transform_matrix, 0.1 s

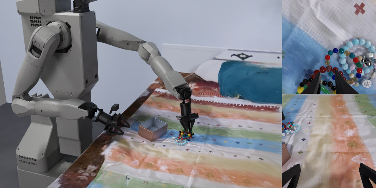R 451 -242 129, 93 2 -36, 2 -100 -1, 89. L 734 -9 57, 22 -26 -94, -77 -64 0, 20. Camera 1062 -1649 880, -33 88 -34, 94 35 0
right matrix: 0.363 0.022 0.932 0.451 0.002 -1.000 0.022 -0.242 0.932 -0.007 -0.363 0.129; gripper: 0.089
left matrix: 0.602 -0.768 0.217 0.734 -0.723 -0.640 -0.261 -0.009 0.340 0.000 -0.941 0.057; gripper: 0.020

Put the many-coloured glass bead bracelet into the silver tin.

left matrix: 0.600 -0.770 0.219 0.739 -0.726 -0.638 -0.256 -0.014 0.337 -0.005 -0.941 0.046; gripper: 0.022
